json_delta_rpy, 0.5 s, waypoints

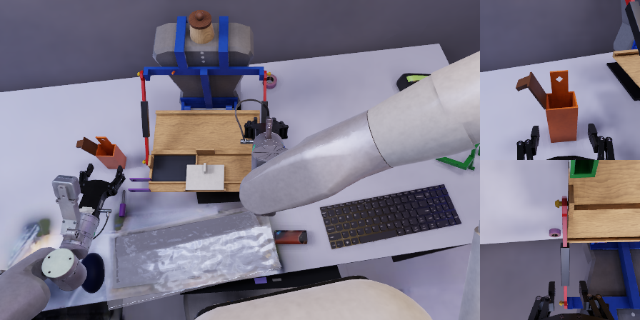R 457 -102 215, 71 -19 -68, 25 97 -2, 33. L 492 296 70, 92 -26 -28, -28 -96 -2, 67. Camera 124 29 848, 38 -9 -92, -22 -98 0

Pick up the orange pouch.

{"right": {"position": {"x": 0.3, "y": -0.3, "z": 0.4}, "grip": 0.48}, "left": {"position": {"x": 5.5, "y": -3.4, "z": -15.7}, "rotation": {"roll": -1.6, "pitch": -0.8, "yaw": 2.0}, "grip": 0.97}}
